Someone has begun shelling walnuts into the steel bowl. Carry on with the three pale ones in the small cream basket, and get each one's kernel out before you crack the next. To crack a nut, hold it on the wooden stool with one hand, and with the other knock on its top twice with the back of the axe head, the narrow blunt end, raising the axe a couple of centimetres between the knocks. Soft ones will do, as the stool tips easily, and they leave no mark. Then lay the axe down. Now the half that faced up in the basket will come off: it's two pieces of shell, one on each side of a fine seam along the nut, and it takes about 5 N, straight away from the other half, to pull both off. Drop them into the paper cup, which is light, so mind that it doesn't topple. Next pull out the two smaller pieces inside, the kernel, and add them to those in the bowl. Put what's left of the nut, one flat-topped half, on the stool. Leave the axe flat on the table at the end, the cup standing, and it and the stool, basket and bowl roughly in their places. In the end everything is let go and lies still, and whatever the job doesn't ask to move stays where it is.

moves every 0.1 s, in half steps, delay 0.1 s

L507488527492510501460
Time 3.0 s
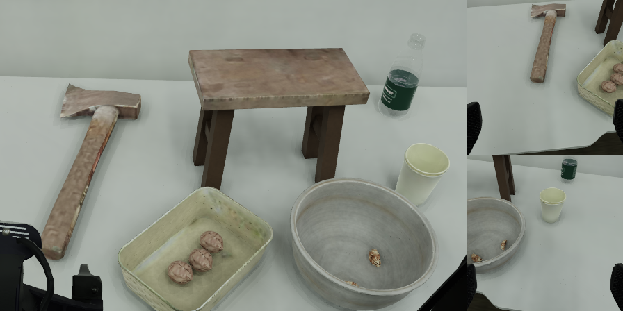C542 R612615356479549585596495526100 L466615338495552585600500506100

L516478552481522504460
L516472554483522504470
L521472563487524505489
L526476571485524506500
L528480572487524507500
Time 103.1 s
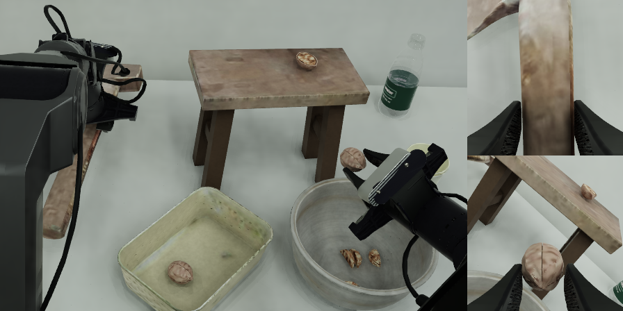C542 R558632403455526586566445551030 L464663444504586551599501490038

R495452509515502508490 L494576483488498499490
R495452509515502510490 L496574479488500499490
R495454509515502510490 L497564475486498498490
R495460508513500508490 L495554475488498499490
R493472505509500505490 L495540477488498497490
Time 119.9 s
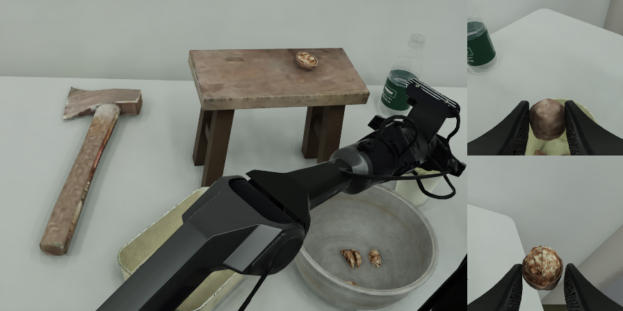C542 R639627425539519590580445477031 L599647438558544569576501436026

L511502493
L504500498
hold
hold
hold
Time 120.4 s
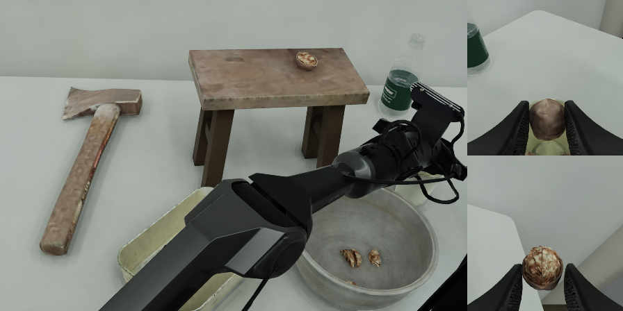C542 R639627425539519590580445477031 L601647437559543568576500435026

L498498502500500500517
L498498502500500500517
L498500502500500500510
hold
hold
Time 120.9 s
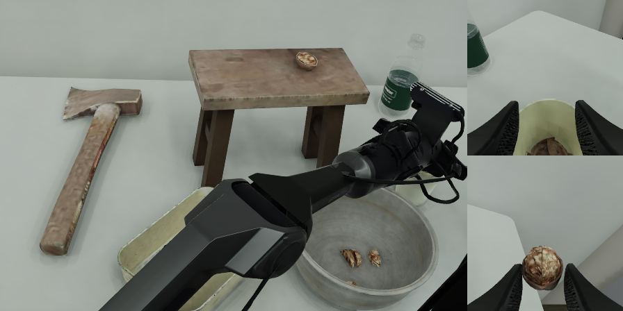C542 R639627425539519590580445477031 L601647437559543568576500434042

hold
hold
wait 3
L480482496486492496500
L465464488473484493500
L450448480463478488500
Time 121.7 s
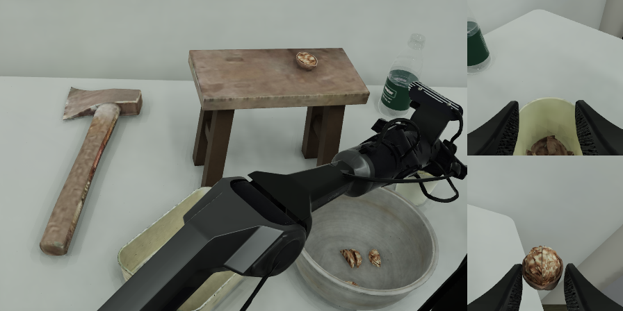C542 R639627425539519590580445477031 L600646436558545568577497436042

L444440476461476488500
L439446471459474487500
L438456465457474487500
R469500505502490498490 L442468465459476487500
R439500509502482498490 L445476470463478490500
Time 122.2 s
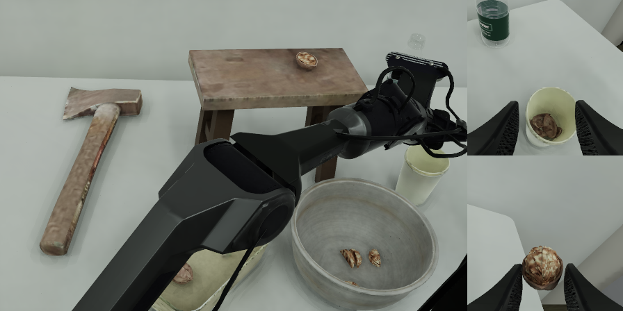C542 R639627425539519590580445477031 L589634431553556564584475452042

R420500511502476500490 L451480474467480492500
R409502508500472500490 L453484475469482492485
R405502505500472500490 L453484473469482492485
R405502503500472500490 L453484473471482491493
R404502497500472498490 L453484473471482491500
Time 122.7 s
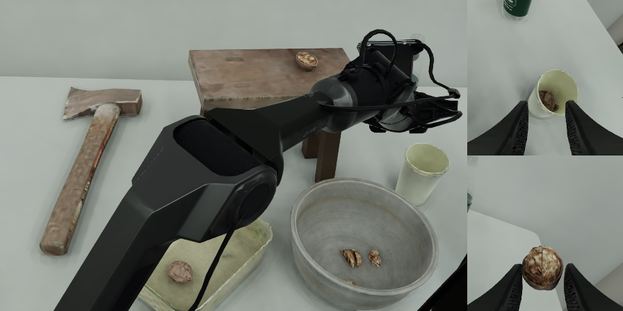C542 R625626427525518595583445489031 L580629427549565558587461470028

R404502495500470498490 L453484473469482490500
R406502493500472498490 L455486471471482493500
R407504488500472498490 L455486469469482492500
R403502483500470498490 L455486467469482492500
R407502482500472498490 L455488467469482490500
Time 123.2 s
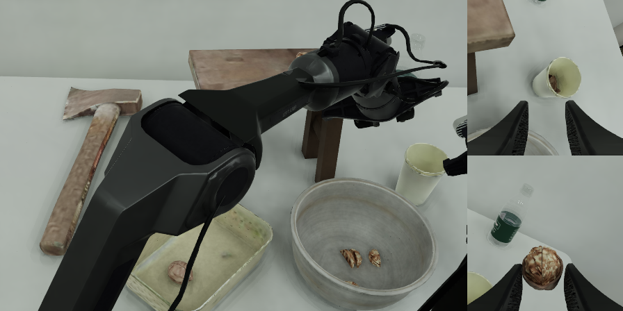C542 R606626426507518598583445504031 L571625422547572552587451489027

R408504478500472498490 L455488467469484490500
R408504474500470498490 L457486467469484490500
R411504472500472498490 L460486465471484491500
R411504468500472498490 L460486461471484491500
R409504464500470498490 L460486459469484490500
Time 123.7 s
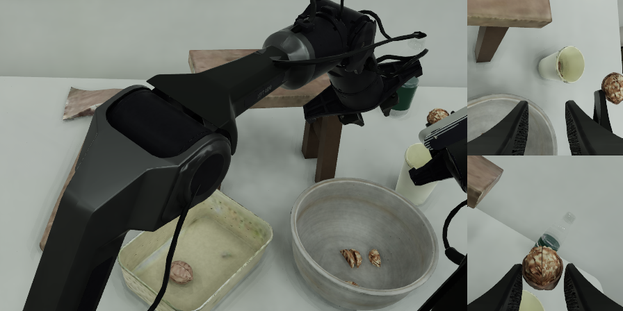C542 R589626421489518598581445519031 L562621417547577544582444509027

R416504462500472498490 L462486460469484490500
R416504458500472498490 L463484456467486490500
R415504452500470498490 L463484454467486490500
R417504452500470498490 L465484452469486490500
R419504449500470498490 L465482450469486490500
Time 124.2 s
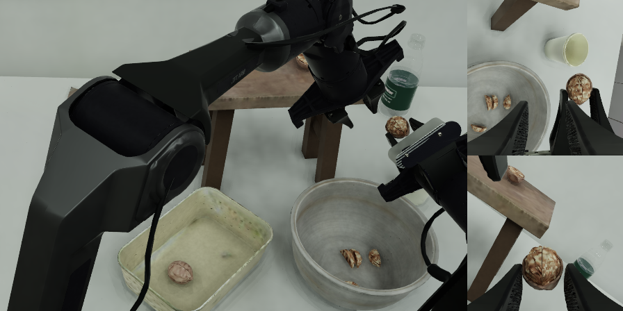C542 R572626414472517594576445533031 L556617410549580534576441529027

R424506445500472498490 L468482448469488490500
R430506446500474498490 L471482450469490490500
R448506458500480498490 L478488459477492493500
R471506475500488498490 L495510477484496498500
R487506487498494498490 L507526493490500501500
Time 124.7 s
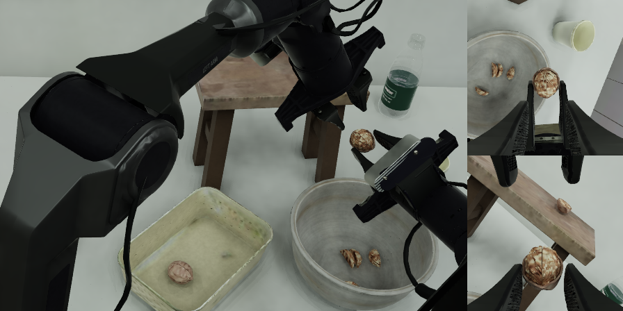C542 R559625405457517589570444545031 L550613403553581526568442544027

R493506491 L510530497494502501500
R493506493 L514534500494502501500
R495506493 L514532502
R495506493 L514530502
R494504495 L514530500
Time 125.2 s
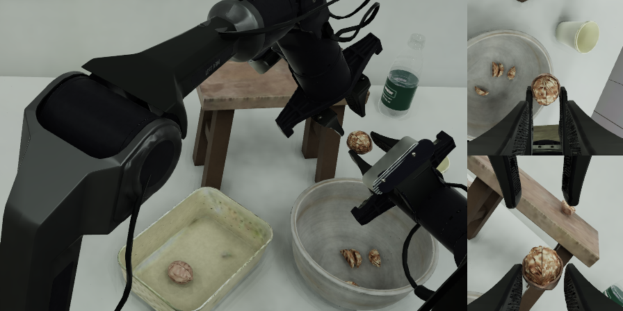C542 R558626405456518588569444546031 L551616404553581525567443547027

R496504496 L516528500
R498504496 L516528498
L516528498
L515520494
L511516491
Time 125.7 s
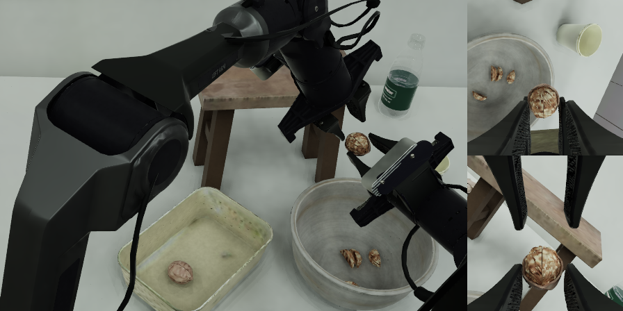C542 R558626404455518588569444546031 L552619405552582525567443547027

L509514491
L509514491
L509514491
L509514491
L507512493
L505508494
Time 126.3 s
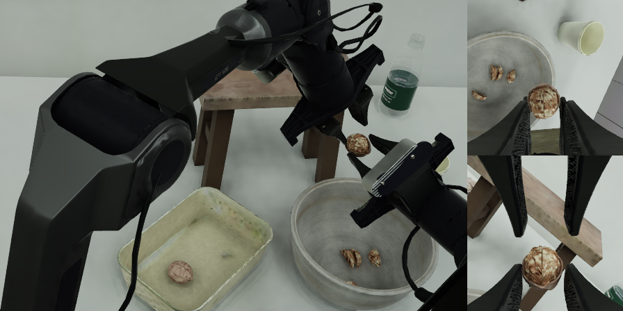C542 R558626404456518588569444547031 L553621405552582523568443547027

L502504496
hold
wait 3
L502508504
L505514509
L507518511502502502500
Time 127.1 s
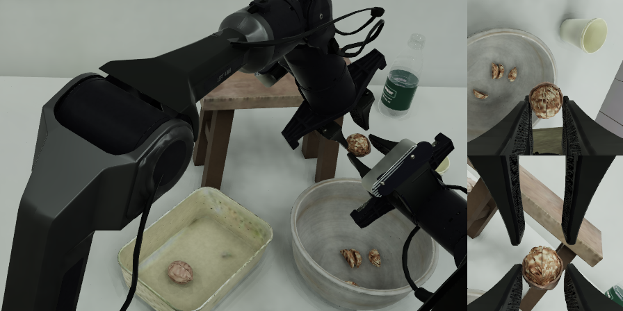C542 R558626404455518588569444547031 L554622404552582522569444547027

L507514511
L507508511
L507506511
L509504513
L509504511
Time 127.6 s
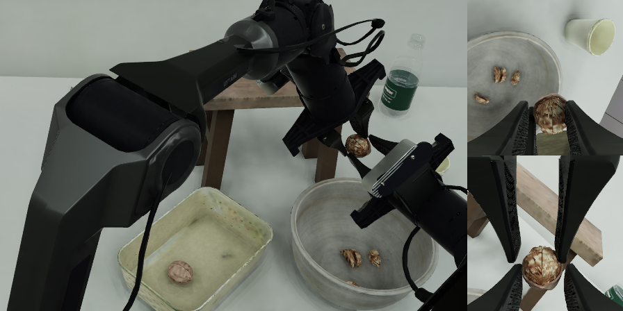C542 R558626404455519588568444547031 L555626405551583522569445546027

L507500509
L505498507
R498496502 L503496506
R498496502 L503496506
R498496502 L503496506
R498496502 L503496506
L503496506
L503496506
hold
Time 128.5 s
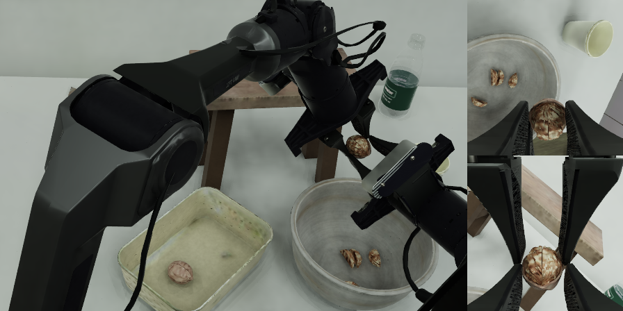C542 R558627404456519588568444547031 L556626406552583523569444546027

hold
hold
L500500500500500500482
L500500500500500500482
L500500500500500500492
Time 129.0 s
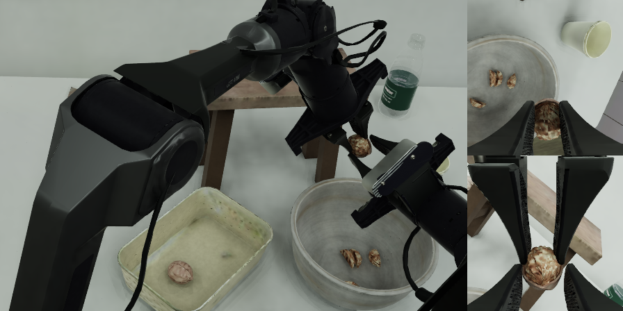C542 R558627404456519588569444546031 L556626407552582523569444545018

L500502500500500500492
L500502500500500500492
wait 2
L496496498
L494490495
L492490495
L491486493
L489480491
L487480489
L487478487
R502504498 L485474486
R504506498 L486474484
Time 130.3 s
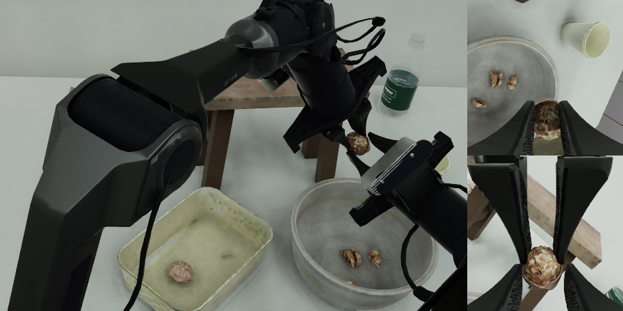C542 R558626404455518588569444546031 L555625407552582523569444545018

R506508501 L486472484
R506510501 L484470484
R508510501 L484470482
R508510501 L486470484
R508512503 L488472485
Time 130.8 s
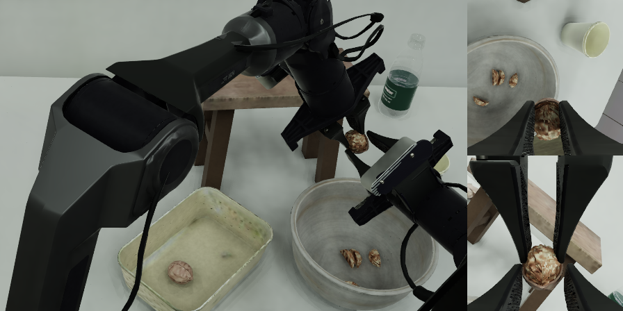C542 R557624404454516587568444547031 L554624406551583523569444545018

R506512501 L489474487
R506512501 L489474487
R506510501 L489474487
R506510501 L489474487
R504510500 L491478489
R502498504 L496494498
R502490504 L498504500
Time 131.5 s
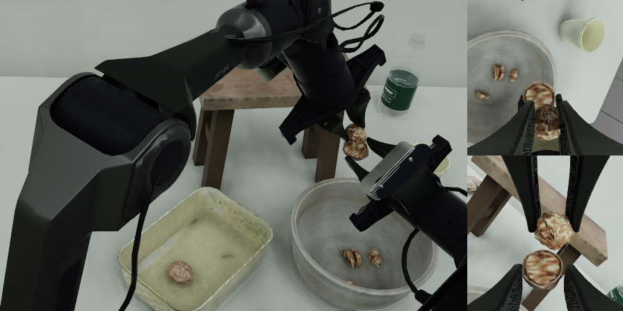C542 R557627403455520587567444548031 L553619404552582523569443544018

R502490504 L500506502
R500490502 L500506502
R500490502 L500506502
R498492502 L500506502
R498492502 L500504502
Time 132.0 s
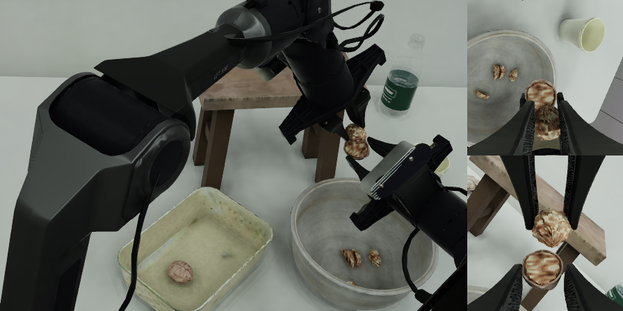C542 R558627404455519587568444547031 L553619404552582523569443545018

R498494502 L500504502
R498496500 L500504502
R498496500 L500504502
hold
hold
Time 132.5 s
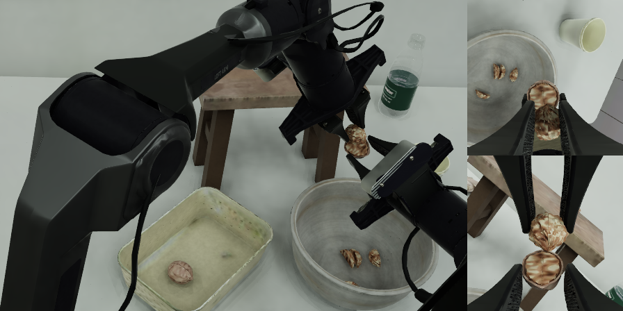C542 R558626404455519587568444547031 L553620404552582523569444545018

hold
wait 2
R512494515495502509490 L480506478
R525488531490506517490 L459512457500500502490
R530486538485508523490 L449512448
R534484540483508522490 L473522451501498506490
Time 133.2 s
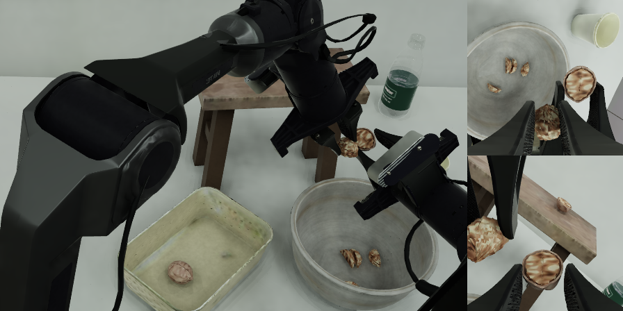C542 R561625407457518589573449546031 L549623399550584520570446547018

R541482543481508524490 L499538452501498512490
R538484538484508520490 L513544457500498514490
R534484542481508522490 L523552460500498516490
R531482550481506522490 L530556463500496518490
R527482547482506520490 L532556469500496516490
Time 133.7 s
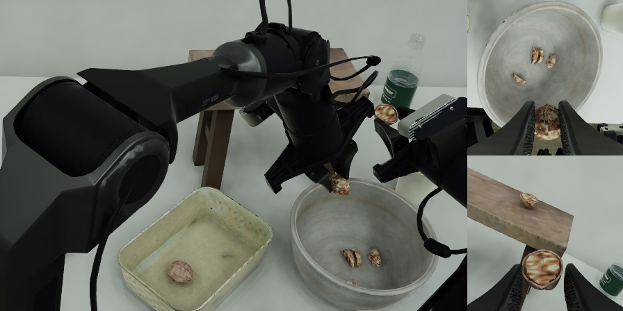C542 R570620418462521590585470543031 L550631389542589519574454550018

R508482555482502518490 L533566478498498518490
R493484566482500518490 L532570483498498518490
R486486571480500516490 L533566490498498518490
R474500570481498512490 L536558500500498514490
R464508568481496508490 L535552508501500512490
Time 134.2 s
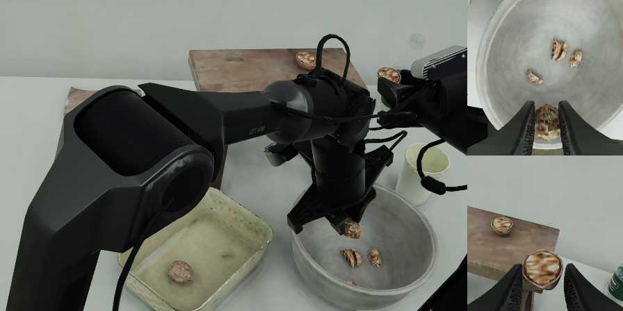C542 R569614432460524588589488543031 L556645385530594516578467554018

R458512568481494506490 L531550512501500512490
R458516570481496504490 L530550515499500512490
R462518572481498504490 L528552517498500514490
R466522573481498504490 L526552517498502514490
R475540558486500502490 L524554517498502514490
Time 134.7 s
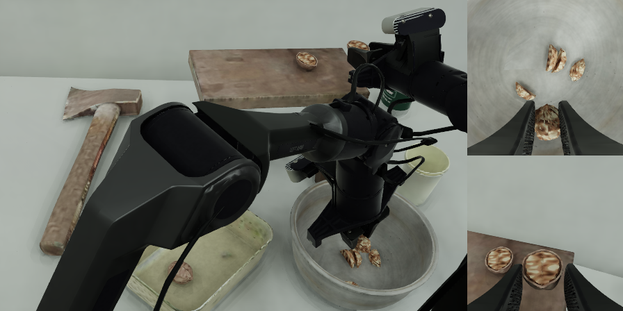C542 R560614446457530585589498546031 L562655389524596515579472555018

R485556543488500499490 L524556517498502514490
R496560522492500495490 L521548514499502510490
R501550510494500497490 L515540510499502508490
R504534504 L511534505501502506490
R504528500 L510532503
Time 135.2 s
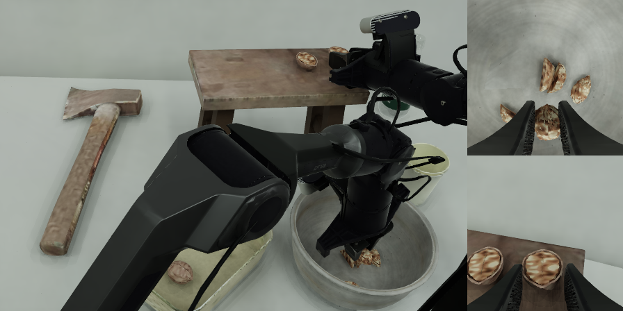C542 R557623453456534583589502546031 L566667393517598513580479556018

R504524498 L506520501
R506520499 L504510498
R506516499498500496516 L506500499504502500517
R504514498498500498516 L506496501504502500517
R504514498498500498510 L506496501504504500511
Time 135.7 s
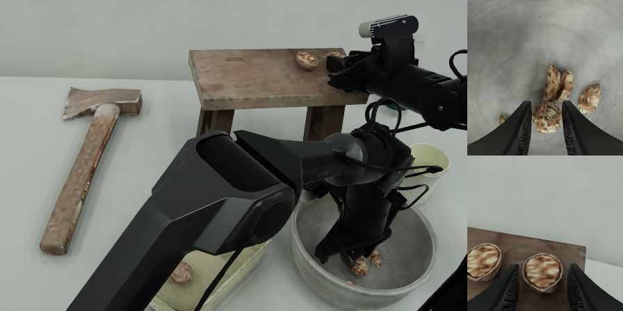C542 R557624453456534583589502546045 L566670393515598512580481557033

R504514498 L506498499
R504514500 L504500498
R504508500
R502504500
hold
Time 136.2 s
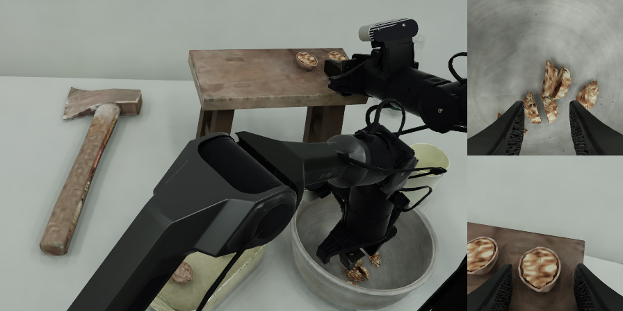C542 R557625453457535583589502546045 L567669392515598513581480555033

R500496498 L489474491502502500500
R500492496 L476448479502504502500
R500488496502498500500 L467426470504506502500
R500486496 L472436477504506502500
R501482494 L467438472504506504500
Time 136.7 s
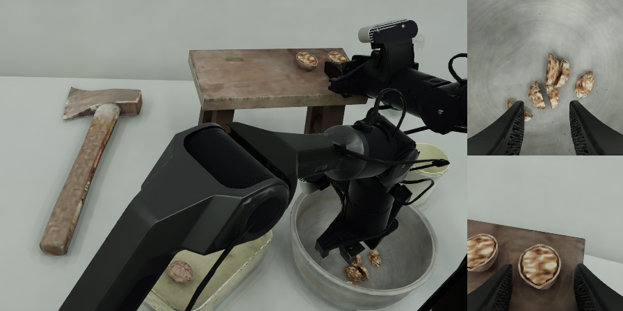C542 R557626453456536583589501546045 L565662391516597515582478553033

R501476494 L458440465503508508500
R501474494504500502500 L448432460503508508500
R501478494 L457446467501506506500
R501480494 L448452482503508506534
R501476494504500502500 L434454493505510509534
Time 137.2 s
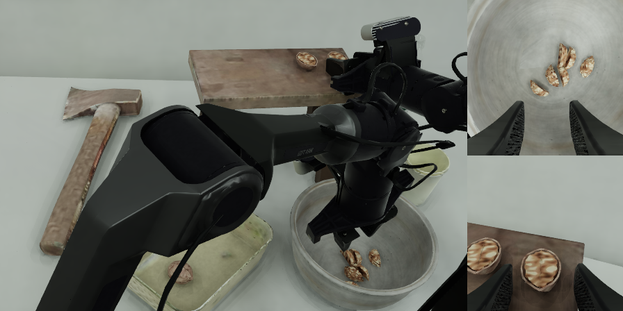C542 R558624452456534583588501547045 L558649385515597518584477549049

R501474492 L420450497507514509519
R501478494 L437462501503508506500
R499478494 L433476519505508507500
R499478494 L426488534505510507500
R499476492502500502500 L415490543507514507500
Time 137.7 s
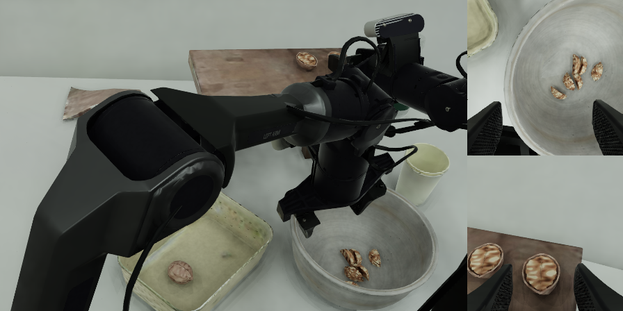C542 R558621451456533583588501547045 L546642386513597521589479540067

R499480492 L433490537508510505500
R479480475500494502500 L435488537510510503500
R456478459496490500500 L431490537510512503500
R442476447494486499500 L421488541511516505500
R449480456494488499500 L436490535508512503500
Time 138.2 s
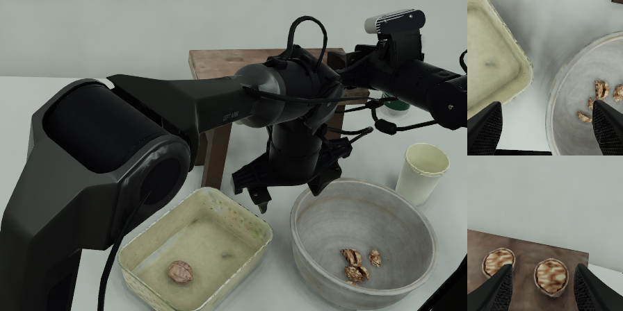C542 R555619448453533582587500549045 L534641394512596525592480532067

R447484452492486499500 L434490529510510503500
R442488447492484497500 L428490528509512505500
R432486438490482497500 L418490529511514505500
R443484449494486497500 L435490525509510505500
R447480448494486497500 L433490523509510505500
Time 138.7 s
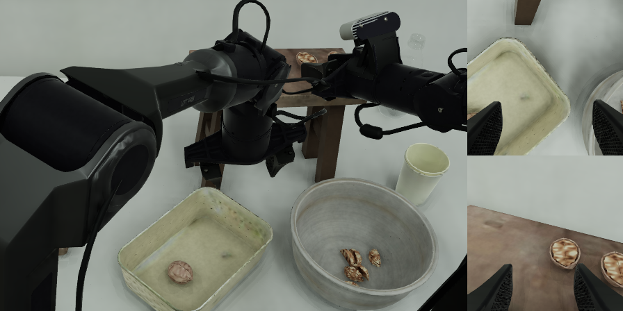C542 R543619437445540574581501559045 L517640402510595531596482522067

R444480441492484497500 L427490520509510507500
R439480433490482497500 L415490523511514507500
R452480444492486499500 L432492518509510505500
R454482443494484497500 L433496521509510507500
R453482436494484495500 L431498526509512507500
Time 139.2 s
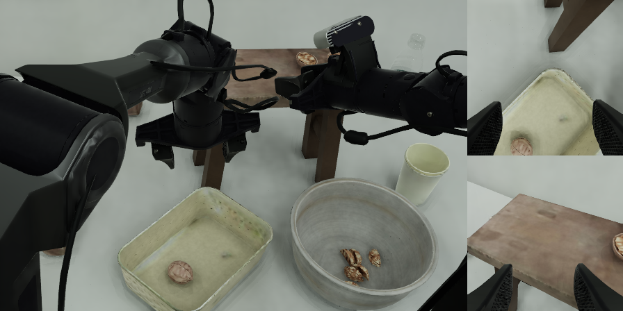C542 R534618427440545567575502566045 L505639406508593535598486514067

R448480426492480495500 L422500531511514509500
R459480439494484497500 L437498525509510505500
R461482437492484497500 L442502532509510505500
R457484431491484495500 L441506542509510505500
R453484418491480493500 L436512551509512505500
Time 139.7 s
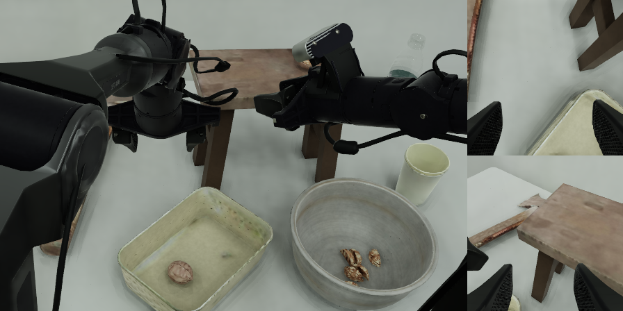C542 R525618415436551558568502573045 L492639412506591541600492504067

R463484433492486495500 L451512543508508503500
R465492436493486493500 L456514549508506503500
R461500433489486489500 L457518558508506503500
R456506423487482487500 L452524569508506503500
R465506438489486489500 L462518554506504501500
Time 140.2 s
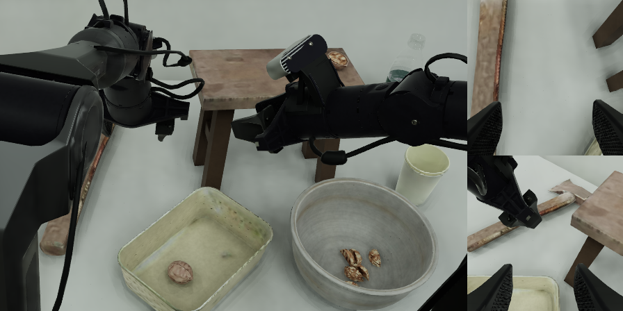C542 R518618402434558547560503580045 L482643422505590544600496497067

R466524446488488485500 L460520554508504501500
R462540447486490480500 L455524557508504501500
R458550441485488476500 L450530565510504501500
R469540452488492481500 L458522550508502501500
R472546459488492481500 L454524547508500501500
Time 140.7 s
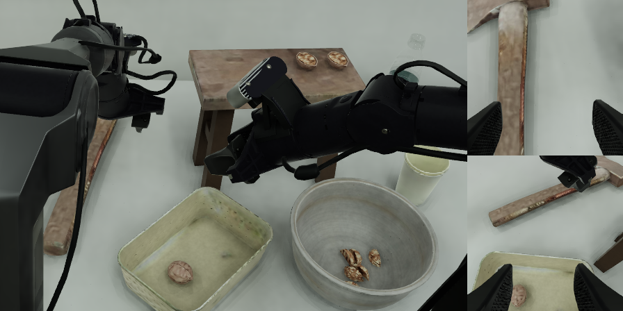C542 R509626390439571535552503585045 L472650434505588548600499492067

R472554463488494479500 L448526551508500501500
R468566460489494477500 L441532558508502503500
R478552465490494481500 L451524545508500501500
R483556472494496485500 L469510527
R484564478495498487500 L487498513
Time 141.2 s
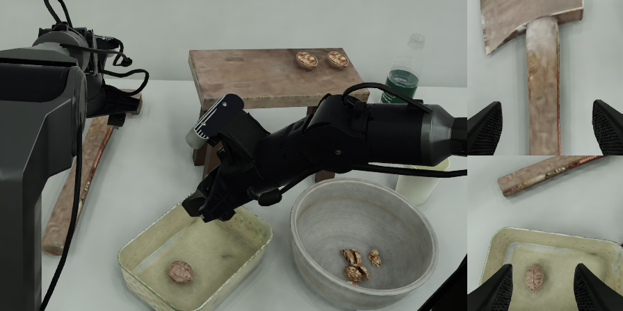C542 R505637385447580529550502587045 L464656442504586550599501490067

R482572478495498489500 L495494508
R484556482497498494500 L495494508
R487546487 L495494506
R493540489 L495494506
R495540489 L496496504
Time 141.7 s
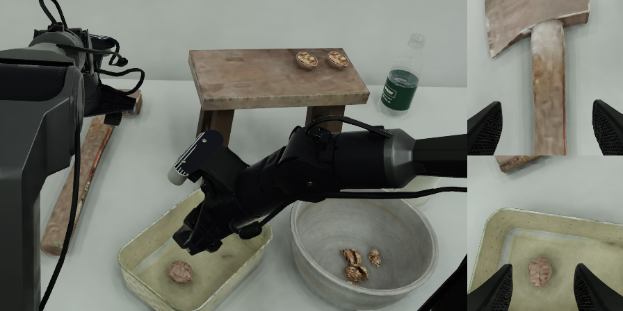C542 R503650383452583526549501587045 L463656443504586551600501490067

R497538490 L498498504
R497530490
R497524490
R497520490
R497518490
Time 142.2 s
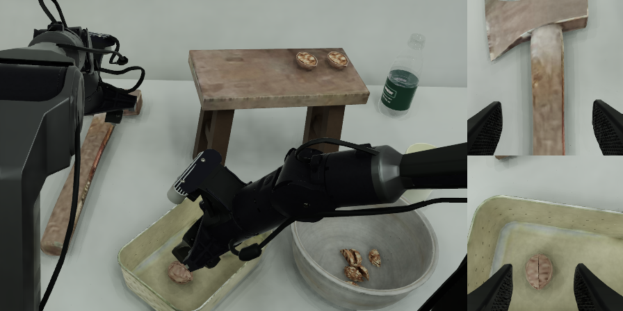C542 R504657382451583527549501587045 L463656444505585552600500491067

R497518490
R497518490
R497514490
R497508490
R495502489
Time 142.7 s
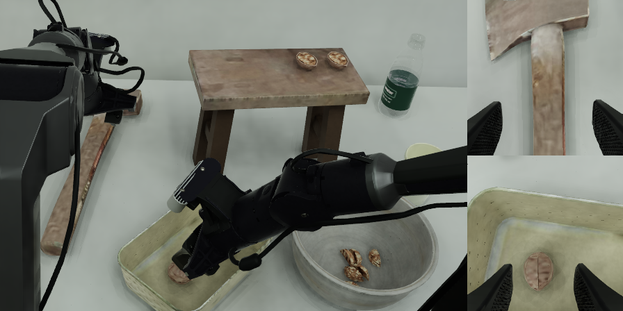C542 R504660382451583527550501587045 L463656444505585552600500491067

R495500489
R497500492
R497500494
R498500496
hold
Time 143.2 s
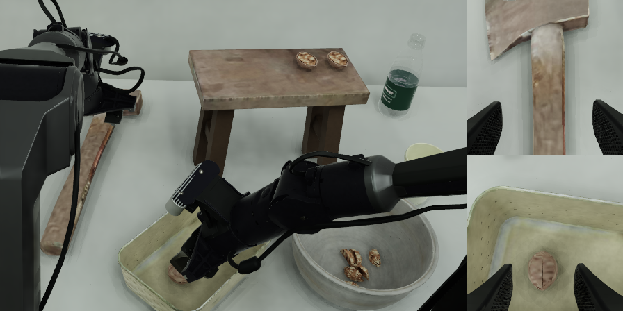C542 R503660381451583526549501587045 L463656444505585552600500491067

hold
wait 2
R493526505500498498500 L500528502
R487550509 L500558504
R487546509 L500556502
R489540507 L501564494
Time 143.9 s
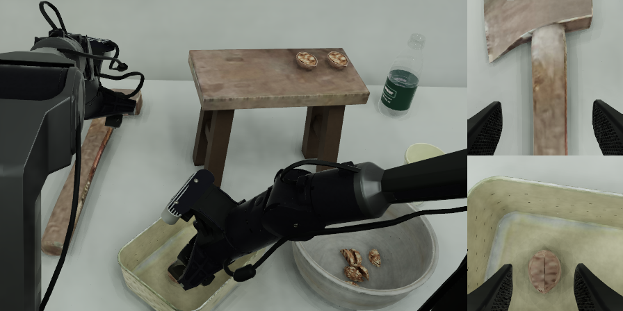C542 R503666381453584525548501587045 L463660445505585553600500491067

R489534507 L503564492
R491528507 L503562494
R493524505 L501556494
R495514506 L501544492
R498506504 L501534492
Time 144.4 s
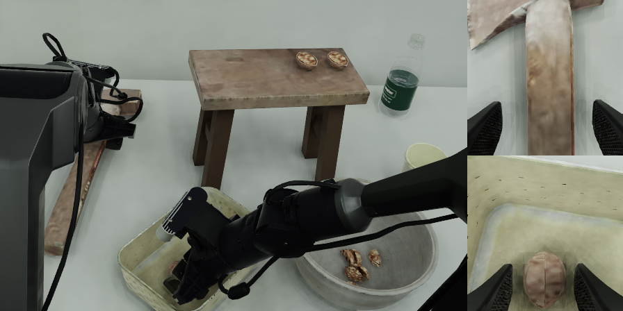C542 R502673382452584526548500588045 L463671445505585553600500491067

L501522492
R500498504 L501514492
R500498504500500502476 L501510490496502502460
R500498504500500502476 L501508490496502502460
R500498502500500502488 L501508490496502502460
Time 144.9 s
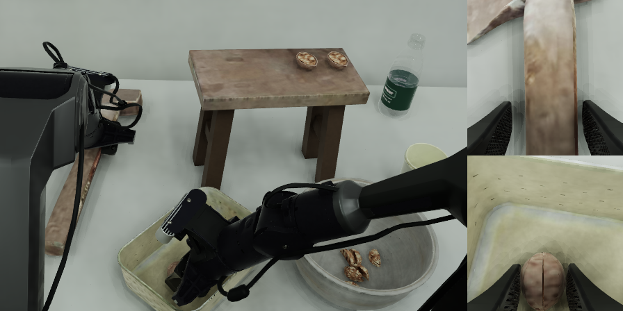C542 R501674382452584526548500588032 L463674445505585553600500491045

R500500500498500502491 L499508492496502502463
R502500500498500502491 L499508492496500502463
R502500500498500500491 L499508492496500502463
R502486502 L499494492
R502472504 L499480490
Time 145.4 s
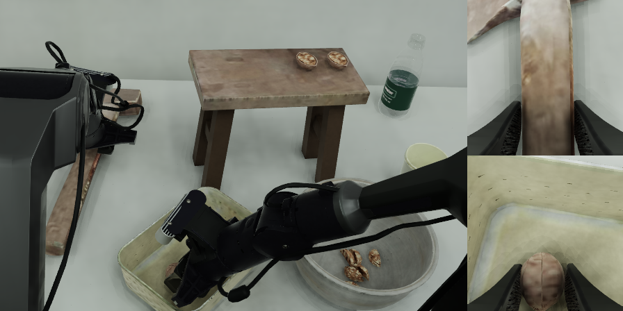C542 R501674381451584525547501588031 L464674445504585553600501491038

R504442502 L499464488498500500490
R502414504 L499448488
R505382507 L502408486506500499490
R511364507502504502490 L503370490512500497490
R529358507502508502490 L504334500520500498490
